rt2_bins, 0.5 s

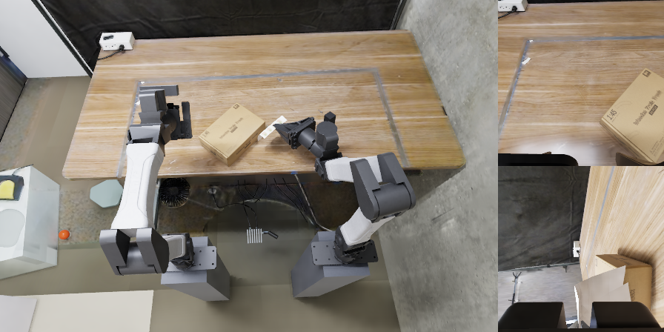R 385 -61 152, 82 55 -17, -14 -10 -98, 1. L 334 254 224, 74 2 -67, 0 -100 -2, 74. Camera -181 31 952, 47 0 -88, -4 -100 -2

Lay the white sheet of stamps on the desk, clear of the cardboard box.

0 152 92 116 129 123 80 255 128 128 128 128 128 128 0
